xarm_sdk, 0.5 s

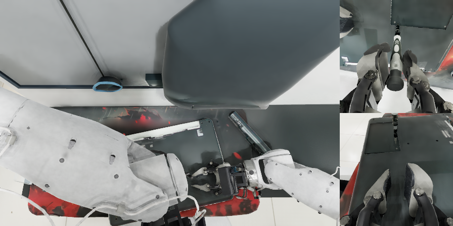R 220 -55 51, -12 98 -16, 99 13 1, 19. L 201 42 150, 0 0 -100, -30 95 0, 16. Camera 187 9 760, 33 1 -94, 0 -100 -1
right.set_servo_cartesian([219.9, -55.2, 51.3, 177.1, -80.7, 100.1])
right.set_gripper_position(132)
left.set_servo_cartesian([201.5, 41.8, 150.5, -179.8, 0.1, -162.3])
left.set_gripper_position(112)

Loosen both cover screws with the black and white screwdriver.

right.set_servo_cartesian([217.8, -53.8, 49.3, 177.7, -80.1, 99.8])
right.set_gripper_position(142)
left.set_servo_cartesian([203.5, 34.1, 144.7, -179.5, 0.3, -168.3])
left.set_gripper_position(0)
